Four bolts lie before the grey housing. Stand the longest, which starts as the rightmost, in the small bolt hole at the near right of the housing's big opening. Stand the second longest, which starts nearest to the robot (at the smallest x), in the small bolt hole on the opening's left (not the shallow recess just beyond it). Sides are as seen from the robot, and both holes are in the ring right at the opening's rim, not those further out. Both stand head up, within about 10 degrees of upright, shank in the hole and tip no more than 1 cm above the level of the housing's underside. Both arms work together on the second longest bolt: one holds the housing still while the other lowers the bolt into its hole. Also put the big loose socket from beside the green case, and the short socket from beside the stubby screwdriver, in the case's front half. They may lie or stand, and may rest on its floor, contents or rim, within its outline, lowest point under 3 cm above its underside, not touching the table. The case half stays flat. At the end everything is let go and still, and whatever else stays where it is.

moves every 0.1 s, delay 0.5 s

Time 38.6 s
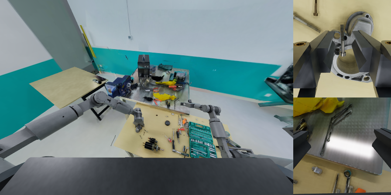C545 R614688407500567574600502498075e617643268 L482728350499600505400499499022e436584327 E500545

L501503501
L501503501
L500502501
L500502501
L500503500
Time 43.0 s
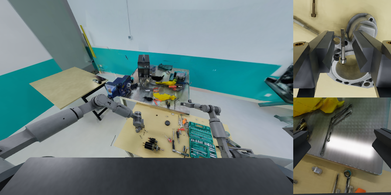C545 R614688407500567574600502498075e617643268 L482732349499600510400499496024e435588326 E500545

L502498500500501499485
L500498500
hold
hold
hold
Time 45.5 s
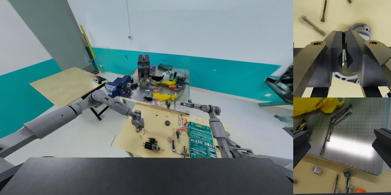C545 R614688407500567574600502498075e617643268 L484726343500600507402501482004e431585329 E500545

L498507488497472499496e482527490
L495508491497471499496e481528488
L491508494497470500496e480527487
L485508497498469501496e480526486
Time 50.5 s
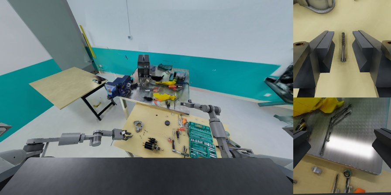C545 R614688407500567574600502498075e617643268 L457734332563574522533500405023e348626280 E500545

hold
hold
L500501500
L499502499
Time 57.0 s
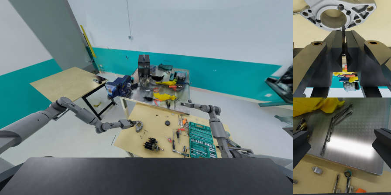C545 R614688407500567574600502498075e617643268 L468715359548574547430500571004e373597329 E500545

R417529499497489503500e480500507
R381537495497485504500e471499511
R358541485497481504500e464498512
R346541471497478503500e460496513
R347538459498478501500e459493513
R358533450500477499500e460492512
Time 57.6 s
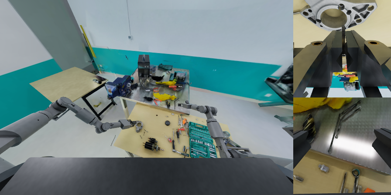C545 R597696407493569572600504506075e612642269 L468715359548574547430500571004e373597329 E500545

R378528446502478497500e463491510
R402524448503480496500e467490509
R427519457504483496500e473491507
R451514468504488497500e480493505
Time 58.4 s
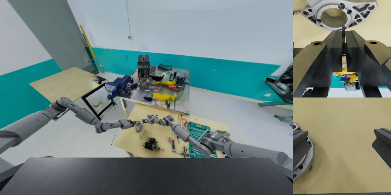C545 R491724374455571554579503561075e585637278 L468715359548574547430500571004e373597329 E500545

hold
hold
R499506500e496498502
R497517500e490494508
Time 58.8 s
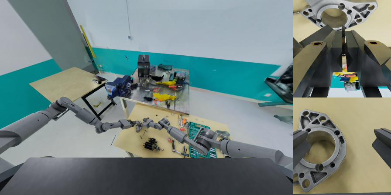C545 R484726370453571553575500566075e580636279 L468715359548574547430500571004e373597329 E500545

R498519501e489492509
R499508501e494496505
hold
hold
hold
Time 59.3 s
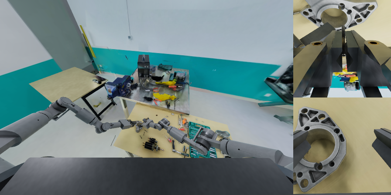C545 R484730370454571553575500566075e579635280 L468715359548574547430500571004e373597329 E500545

hold
R500500500500500500460
R500500500500500500460
R500501499500500500460
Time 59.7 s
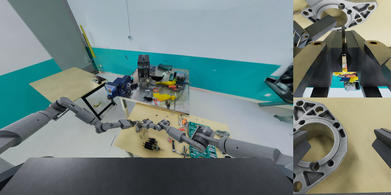C545 R484732370454571553575500566075e577634281 L468715359548574547430500571004e373597329 E500545

R500500500500500500464
R500500500500500500483
R500500500500500500492
R500500500500500500492
R500500500500500500492 L501506500e501505497
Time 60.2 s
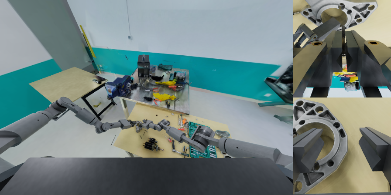C545 R484732370454571553575500566027e577634281 L468715359548574547430500571004e373597329 E500545

L502516499e505512494
L502518498e506513494
L502509498e503507496
L501502499
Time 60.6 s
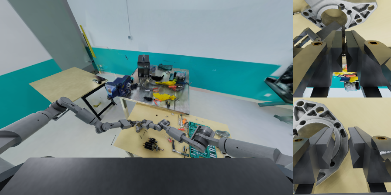C545 R484732370453571553575500566018e577634281 L468715359548574547430500571004e373597329 E500545

hold
hold
hold
hold
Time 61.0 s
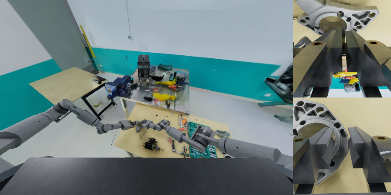C545 R484732370453571553575500566018e577634281 L468720359548574548430499571004e374600327 E500545

L500503500e500503498
L500509499e501507495
L501511497e503508495
L501506497e502504498
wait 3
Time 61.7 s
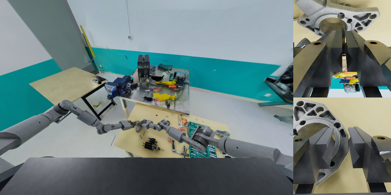C545 R484732370453571553575500566018e577634281 L468722359548574548430499571004e375602327 E500545

hold
L500503500e499502498
L499508500e501506496
L499510499e501507495
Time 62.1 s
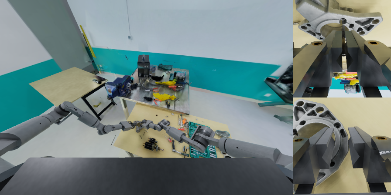C545 R484732370453571553575500566018e577634281 L469723359548574548430499571004e375604325 E500545

L500505499e501504497
hold
hold
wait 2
L500504500e500503498
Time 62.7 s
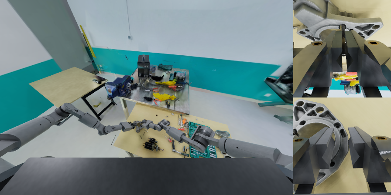C545 R484732370453571553575500566018e577634281 L468726358548574548430499571004e376605324 E500545

L500510500e502508495
L500512499e503508494
L500507499e501504497
hold
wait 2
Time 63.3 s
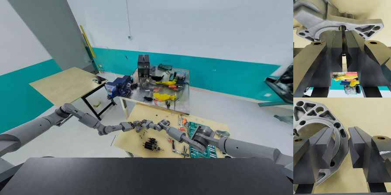C545 R484732370454571553575500566018e577634281 L469727359548573548430499571004e376606323 E500545

hold
L499500500500500500518
L500500500500500500518
L500500500500500500516
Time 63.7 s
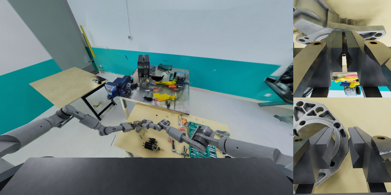C545 R484732370454571553575500566018e577634281 L469729359548574548430499571004e376608322 E500545

hold
hold
hold
hold
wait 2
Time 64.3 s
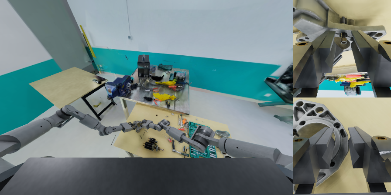C545 R484732370454571553575500566018e577634281 L469729358548574548430499571020e376608322 E500545

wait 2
R500500500500500500518
R500500500500500500518
R500500500500500500515 L500494501
L500488501
R500499500 L500487502
R500491500 L501477506
R500483500 L502466509
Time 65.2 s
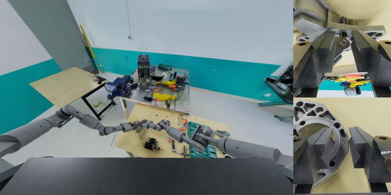C545 R484732370454571553575500566032e577634281 L469729358548574548430499571020e376607323 E500545

R501481499 L502469510
R502481500 L501477508
R501490500e508503502 L501489504
R501498500e505501504 L500497502
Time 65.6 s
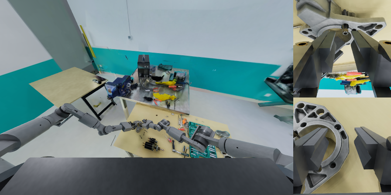C545 R483730370453570553575500566034e578634281 L469723358548574547430500572020e375603325 E500545

hold
hold
hold
R500491500500500500490
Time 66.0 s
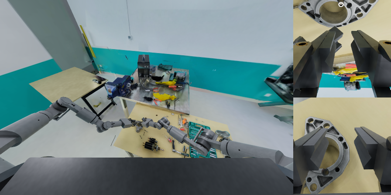C545 R483723370453570553575501566034e580636279 L470713362548574547430500571020e373597329 E500545

R500483500500500500490
R500480500500500500493
R501480499
R501489499
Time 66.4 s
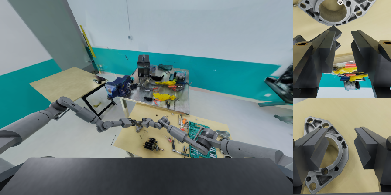C545 R483723370453571553575500566034e582636279 L470713362548574547430500571020e373596330 E500545

R501498500e504500504
Re503500504
hold
hold
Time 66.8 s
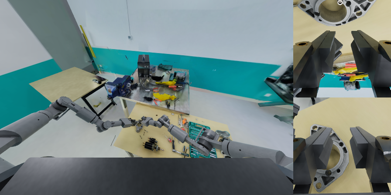C545 R483715370453570553575500566023e583637278 L470713362548574547430500571020e373596330 E500545

R500501499501499500500e503501500
R502504494502496500500e514504503
R507511486502491501500e529506506
R513519477503488501500e541507509
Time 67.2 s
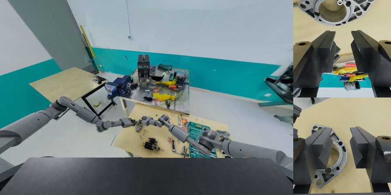C545 R484715370453571553575500566023e585638278 L470713362548574547430500571020e373596330 E500545

R522527468501488500500e548506509
R528532462499488499500e549504508
R532533462498489499500e546501507
R532529467498492499500e538500505
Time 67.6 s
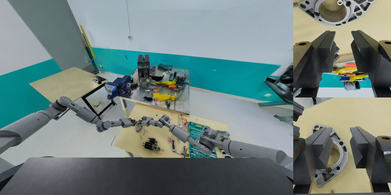C545 R484716367449569551570499571023e591638280 L470713362548574547430500571020e373596330 E500545

R523519478498496499500e524499503
R510508491e509499501
R503503498
hold
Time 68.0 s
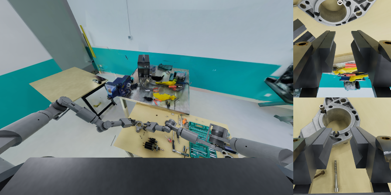C545 R494728352441569541556499583023e607640283 L470713362548574547430500571020e373596330 E500545

hold
hold
hold
R500502499
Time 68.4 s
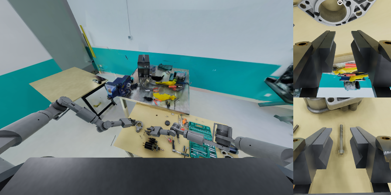C545 R500734346440571538553500585023e615640283 L470713362548574547430500571020e373596330 E500545

R499503500500501500500
R500503500
R499503499500501500500
R500503500
R499502500
R500503500500501500500
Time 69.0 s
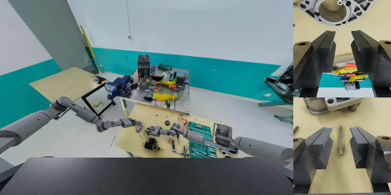C545 R500734346440571538554500584023e615640283 L470713362548574547430500571020e373596330 E500545

R500503500e497502495
R500503500
R500504499
R500504499
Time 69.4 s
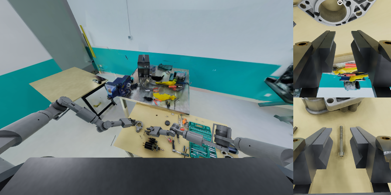C545 R500735347441571539555500584023e614641282 L470713362548574547430500571020e373596330 E500545

R500503500
R500503500
R500503500
R500502500
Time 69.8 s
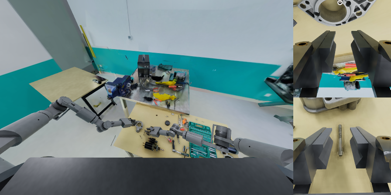C545 R500736347441570540556500583023e613641282 L470713362548574547430500571020e373596330 E500545

R500503500
R500503500
R500503500
R500503500
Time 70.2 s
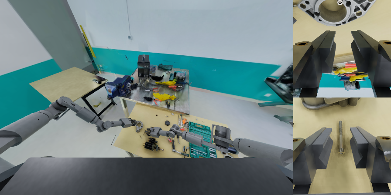C545 R500738346441571539556500583023e612641282 L470713362548574547430500571020e373596330 E500545

R500503500e497502496
Re497502495
hold
hold
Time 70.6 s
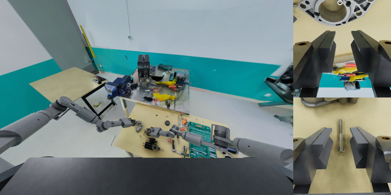C545 R500739346441571539556500583023e612641282 L470713362548574547430500571020e373596330 E500545

hold
R500500500500501500477
R500500500500501500477
R500501499500500500487
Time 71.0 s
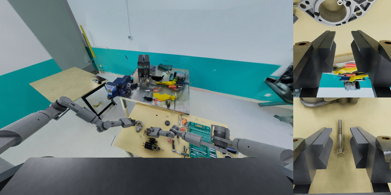C545 R499739347441570539555500583023e611641281 L470713362548574547430500571020e373596330 E500545

hold
hold
hold
R500492500
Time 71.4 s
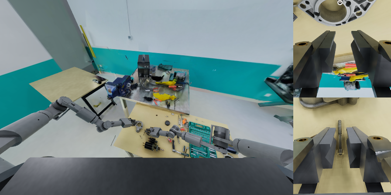C545 R499739347441570540556500583004e611641281 L470713362548574547430500571020e373596330 E500545

R500485500
R500475500
R501468500
R501473501
R502481501
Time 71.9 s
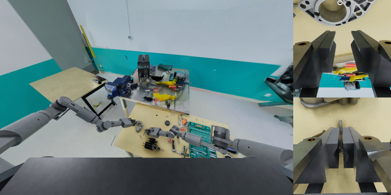C545 R499738346441570540556500583004e611642280 L470713362548574547430500571020e373596330 E500545

R501491500
R500498500
hold
hold
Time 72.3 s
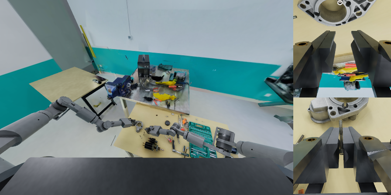C545 R498726346441570540556500583004e614642277 L470713362548574547430500571020e373596330 E500545

hold
R501500501499501500496e501500501
R500499502498502501496e500500501
R499499502497504503496e498500500
